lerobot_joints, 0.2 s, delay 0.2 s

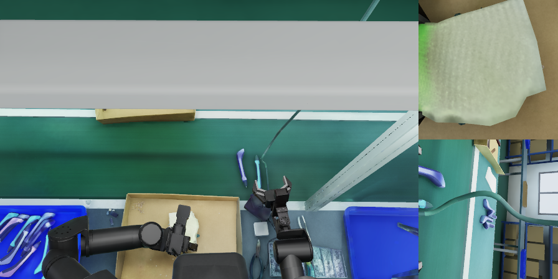R joints 18 -10 1 -108 -8 10 4, 462 -233 125, 95 13 -27, 14 -99 2, 107. L joints -46 49 -95 -119 123 19 72, 209 113 27, 0 0 -100, -18 -98 0, 92. Camera 67 -5 1356, 41 1 -91, 1 -100 0
{"right_j1.pos": 17.9, "right_j2.pos": -10.4, "right_j3.pos": 1.2, "right_j4.pos": -107.6, "right_j5.pos": -7.6, "right_j6.pos": 10.4, "right_j7.pos": 3.6, "right_grip.pos": 100, "left_j1.pos": -45.9, "left_j2.pos": 48.8, "left_j3.pos": -95.1, "left_j4.pos": -118.6, "left_j5.pos": 123.1, "left_j6.pos": 19.5, "left_j7.pos": 71.9, "left_grip.pos": 86}

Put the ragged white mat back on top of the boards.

{"right_j1.pos": 17.9, "right_j2.pos": -10.4, "right_j3.pos": 1.2, "right_j4.pos": -107.6, "right_j5.pos": -7.6, "right_j6.pos": 10.4, "right_j7.pos": 3.6, "right_grip.pos": 100, "left_j1.pos": -45.9, "left_j2.pos": 48.8, "left_j3.pos": -95.1, "left_j4.pos": -118.6, "left_j5.pos": 123.1, "left_j6.pos": 19.4, "left_j7.pos": 71.9, "left_grip.pos": 100}
